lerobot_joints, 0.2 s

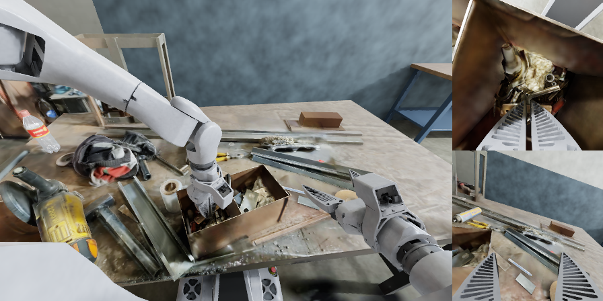R joints -156 5 6 -168 -21 -24 17, 114 -256 239, 92 1 -38, 14 -94 31, 119. L joints -20 31 131 -124 -21 36 -46, 126 82 57, 1 0 -100, -70 72 0, 7. Base. Camera -221 24 620, 78 0 -63, 0 -100 1
{"right_j1.pos": -155.6, "right_j2.pos": 5.1, "right_j3.pos": 5.6, "right_j4.pos": -167.7, "right_j5.pos": -20.6, "right_j6.pos": -24.5, "right_j7.pos": 17.3, "right_grip.pos": 99, "left_j1.pos": -20.1, "left_j2.pos": 31.3, "left_j3.pos": 130.9, "left_j4.pos": -123.6, "left_j5.pos": -20.5, "left_j6.pos": 35.7, "left_j7.pos": -46.1, "left_grip.pos": 6, "forward.pos": 0.0, "left.pos": 0.0, "turn_left.pos": 0.0}

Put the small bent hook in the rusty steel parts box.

{"right_j1.pos": -155.6, "right_j2.pos": 5.1, "right_j3.pos": 5.6, "right_j4.pos": -167.7, "right_j5.pos": -20.6, "right_j6.pos": -24.5, "right_j7.pos": 17.3, "right_grip.pos": 99, "left_j1.pos": -18.7, "left_j2.pos": 30.7, "left_j3.pos": 131.3, "left_j4.pos": -122.7, "left_j5.pos": -20.1, "left_j6.pos": 35.7, "left_j7.pos": -45.4, "left_grip.pos": 0, "forward.pos": 0.0, "left.pos": 0.0, "turn_left.pos": 0.0}
